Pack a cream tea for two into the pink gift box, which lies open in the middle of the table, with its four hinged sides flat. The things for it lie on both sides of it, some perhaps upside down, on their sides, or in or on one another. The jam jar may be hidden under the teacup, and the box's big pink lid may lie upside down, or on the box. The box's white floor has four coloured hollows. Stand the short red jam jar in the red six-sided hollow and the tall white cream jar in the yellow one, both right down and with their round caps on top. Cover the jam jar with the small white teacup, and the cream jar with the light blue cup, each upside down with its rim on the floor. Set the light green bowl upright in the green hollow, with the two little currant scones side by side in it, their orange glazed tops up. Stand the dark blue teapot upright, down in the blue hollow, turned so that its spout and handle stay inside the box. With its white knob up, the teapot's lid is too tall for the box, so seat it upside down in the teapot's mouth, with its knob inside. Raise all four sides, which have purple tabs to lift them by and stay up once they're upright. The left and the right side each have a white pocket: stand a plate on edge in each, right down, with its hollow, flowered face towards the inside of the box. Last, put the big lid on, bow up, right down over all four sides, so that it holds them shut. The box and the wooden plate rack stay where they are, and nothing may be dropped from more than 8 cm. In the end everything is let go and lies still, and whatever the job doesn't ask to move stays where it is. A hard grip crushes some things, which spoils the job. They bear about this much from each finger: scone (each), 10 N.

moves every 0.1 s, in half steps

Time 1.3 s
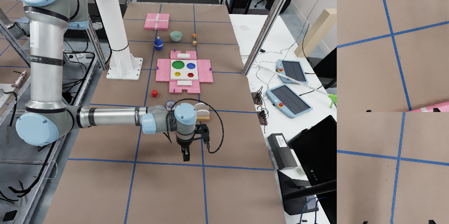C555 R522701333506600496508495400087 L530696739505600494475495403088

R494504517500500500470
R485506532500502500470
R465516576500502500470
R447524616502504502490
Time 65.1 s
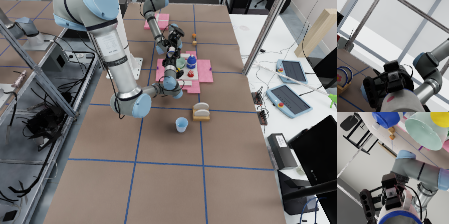C555 R507690514505500600424565503077 L507690508495501400418443503063

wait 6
R499500488
R498500476
R496500438
R495498404
R486488395496508484480 L508504525506500499490
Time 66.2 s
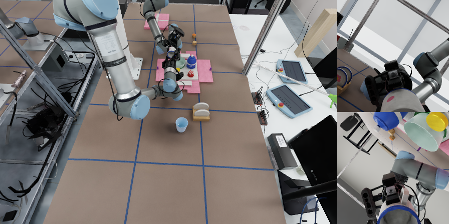C555 R507690508505500600424565503077 L507690507495501400418443504063

R478476398493516471480 L515510549514500499490
R465460425491526447480 L539530550540500496490
R457446448487536429490 L561550544564502496490
R453444470487536425491 L579568527588502494490
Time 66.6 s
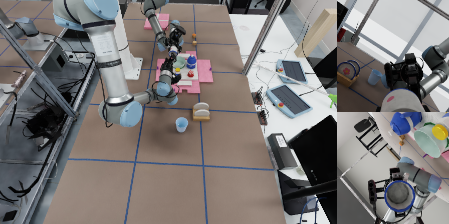C555 R503686498514501599438578508056 L511693512495515401417444496063

R454444484487536425500 L594580515606502492490
R463454491488530441500 L601588508616502493490
R471464495490524455500 L605590506620502493490
R482478498493516471500 L607592506624502492490
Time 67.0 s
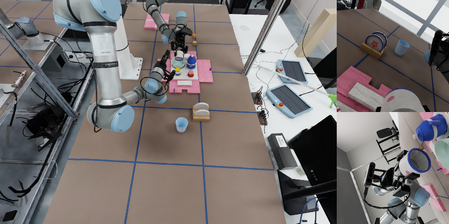C555 R499680496528500596462592511057 L523703512496556417415454474063

R490488499494508482500 L609590504628504492490
R494496501497504490500 L611592505632504493490
L613592507636504493490
L609594508632504493490
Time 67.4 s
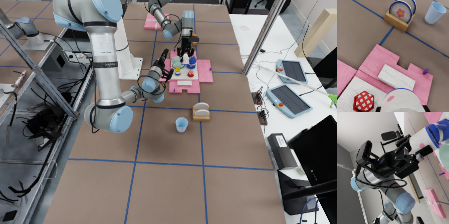C555 R498679496530500595467594510057 L534713511498587450414473457063

L604598512628504494490
L580592514604504496490
L550584513576504499490
L523566510546502500490
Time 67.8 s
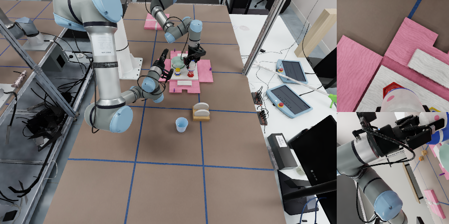C555 R498679496530500595468594510057 L546725512500600492413496451063

L511552507526502500490
L502536504512500501490
L500522502506500499490
L498514500
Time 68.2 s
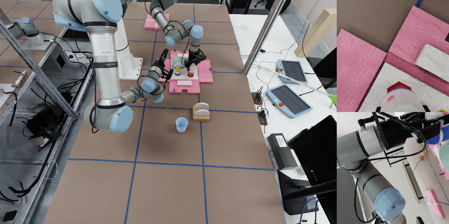C555 R498679496530500595468594510057 L547730512500600500413500451063

L498508500
L498504498
L498504500
L498502500
L498502500
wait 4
L500502500
L500504500
L500512500
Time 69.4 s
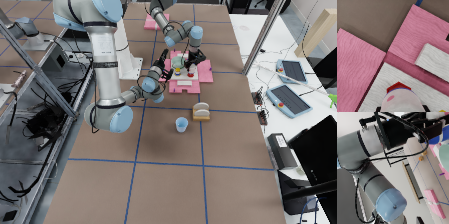C555 R498679496530500595468594510057 L547731512500600500413500451063

L500518500
L500524500
L500526500
L500524498
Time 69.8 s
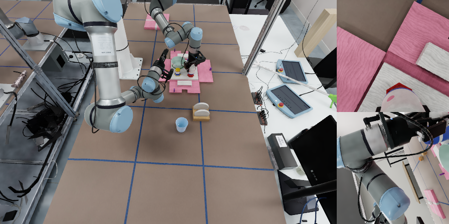C555 R498679496530500595468594510057 L547733512500600500413500451063

L500520498
L500518498
L500516498
L500520498
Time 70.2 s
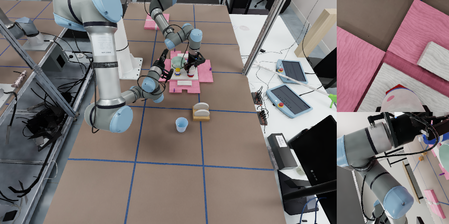C555 R498679496530500595468594510057 L546736512500600500413500451063

L500524498
L500524498
L500526498
L500520498
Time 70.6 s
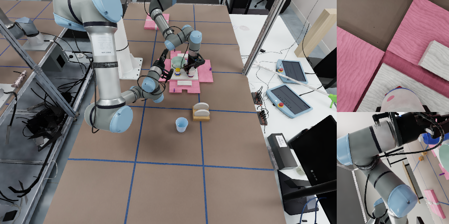C555 R498679496530500595468594510057 L546739513500600500413500451063

L500516498
L500512498
L500508498
L500504498
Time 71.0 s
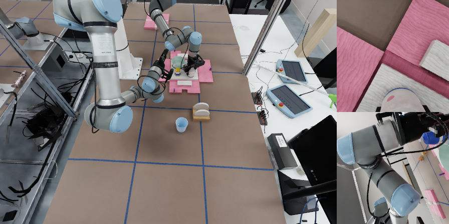C555 R498679496530500595468594510057 L546741513500600500413500451063

hold
hold
hold
hold
L502500500500502500516
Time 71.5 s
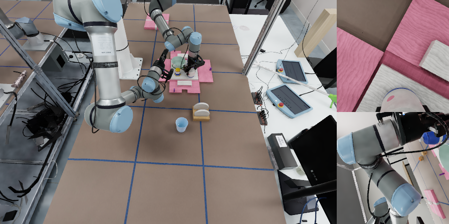C555 R498679496530500595468594510057 L546741512500600500413500451063

L502500500500502500516
L500500500500502502516
L500500500500500502516
L500500500500500500512
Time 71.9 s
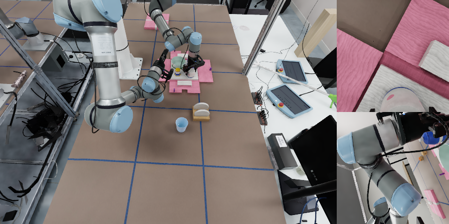C555 R498679496530500595468594510057 L546741512500600500412500452079

hold
hold
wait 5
L500480502
L500460502
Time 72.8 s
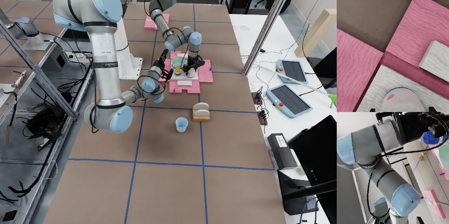C555 R498679496530500595468594510057 L546740512500600500412500452079

L501420506
L503386510
L504368526500498502481
L506362540500496502481
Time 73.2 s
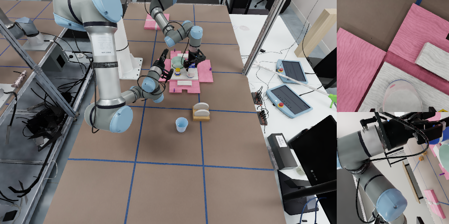C555 R498679496530500595468594510057 L547728513500600500412500452078

L509376577500494502481
L513394609500492500490
L519424653500490500495
L522446689500488500500
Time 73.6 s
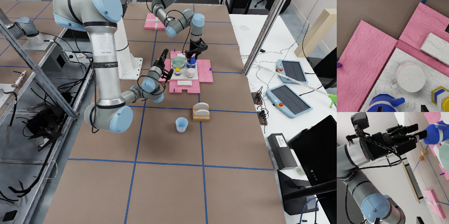C555 R498679496530500595468594510057 L548716525500600500414500449059

L526468712500486500500
L528480728500484500500
L529492734500484500500
L527498739500482500500
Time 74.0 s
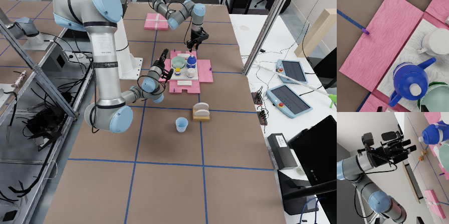C555 R498679496530500595468594510057 L552713552500600500417500444059

L527506739500482500500
L527510739500482500500
L529516736500484500500
L529520736500484500500
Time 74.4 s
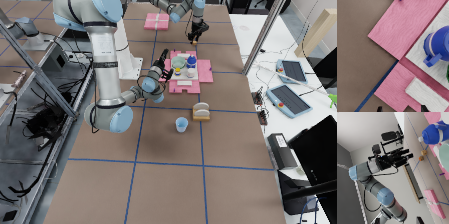C555 R498679496530500595468594510057 L555714581500600501422500438059

L529526736500484500500
L529530736498484500500
L529536736498484500500
L529540736498484500500
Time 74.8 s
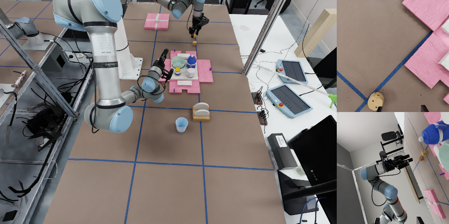C555 R498679496530500595468594510057 L559718609500600501426500432059

L529544734498484500500
L529548734500484500500
L527548714500484502500
L525546695500486502500
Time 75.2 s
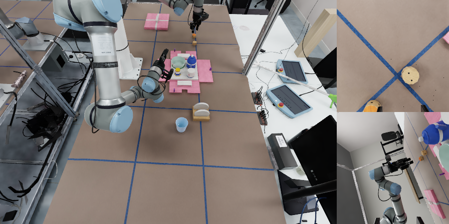C555 R498679496530500595468594510057 L562723636500600500431500428059

L519538653500488502500
L513530617500492500500
L509520575
L506512546
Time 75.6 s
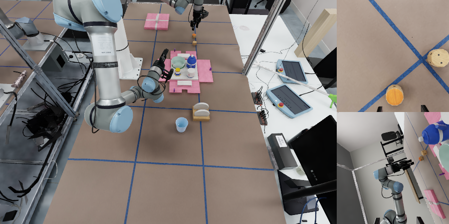C555 R498679496530500595468594510057 L564727652500600500434500425059

L504506524
L501504512
L501502506
hold
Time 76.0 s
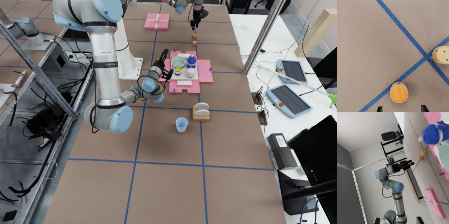C555 R498679496530500595468594510057 L564728654500600500434500425059

hold
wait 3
L502508498500492500500
L502516498500484500500
L502536498500470500500
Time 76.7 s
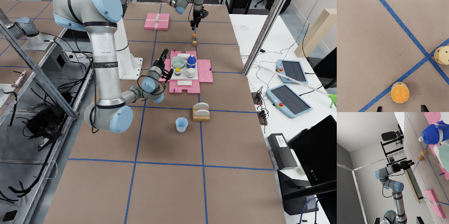C555 R498679496530500595468594510057 L565728655500600500436500423059

L500554496500458500500
L498568496500458500500
L498578496500460500500
L498578496500472500500
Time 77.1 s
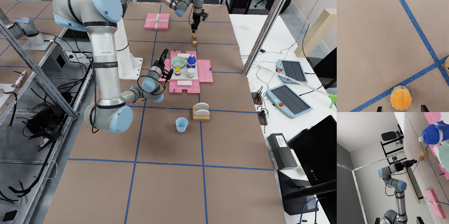C555 R498679496530500595468594510057 L565736654500600500450500413059

L498576496500482500500
L498562496500490500500
L500550498
L500534498
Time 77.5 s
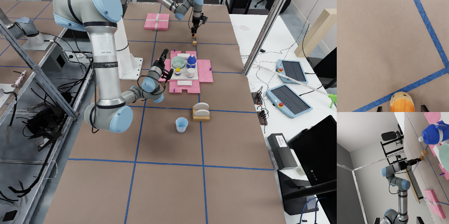C555 R498679496530500595468594510057 L565743654500600500455500411059

L500520498
L498512496
L498506496
L498504496
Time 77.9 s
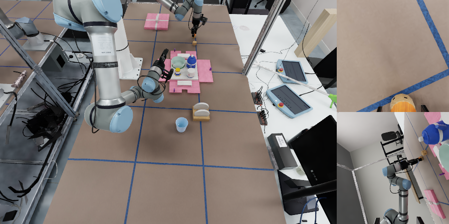C555 R498679496530500595468594510057 L565745654500600500456500410059

L498504496
L498502498
hold
L500500498500500500480
L500500500500500500480
L500500500500500500480
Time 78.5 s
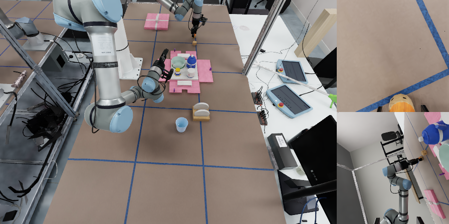C555 R498679496530500595468594510057 L564745654500600500456500410052

hold
L502500500500500500495
hold
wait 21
L500500500500500500507
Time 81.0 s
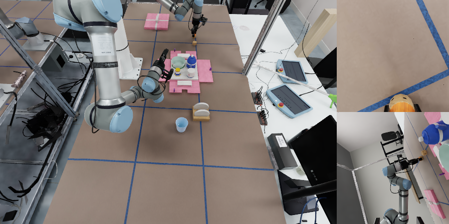C555 R498679496530500595468594510057 L565745654500600500456500410040

L500500500500500500507
L500500500500500500507
L500500500500500500507
hold
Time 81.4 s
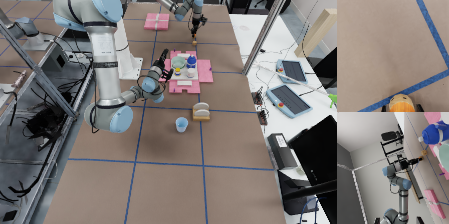C555 R498679496530500595468594510057 L565745654500600500456500410047

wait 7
L500500500500500500507
L500500500500500500507
hold
hold
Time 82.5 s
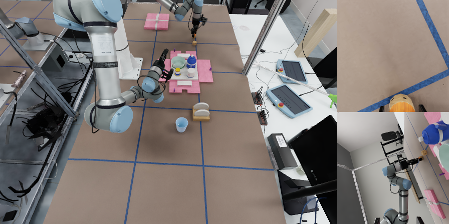C555 R498679496530500595468594510057 L565745654500600500456500410054

L500500500500500500494
L500500500500500500494
L500500500500500500494
hold
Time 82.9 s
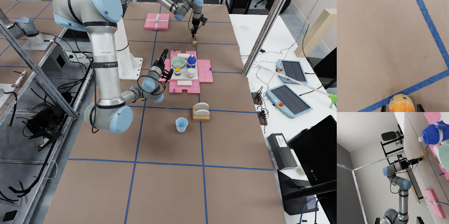C555 R498679496530500595468594510057 L565745654500600500456500410048

hold
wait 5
L500500500500500500506
L500500500500500500506
L500500500500500500512
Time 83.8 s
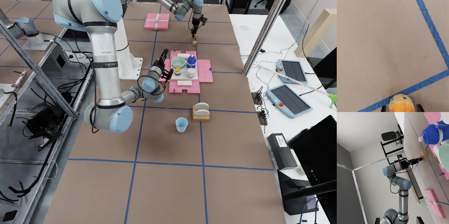C555 R498679496530500595468594510057 L565745654500600500456500410050

L500500500500500500512
L500500500500500500506
L500500500500500500505
hold
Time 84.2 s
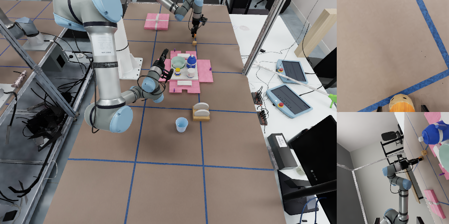C555 R498679496530500595468594510057 L565745654500600500456500410060

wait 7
L500500500500500500506
L500500500500500500506
L500500500500500500496
hold
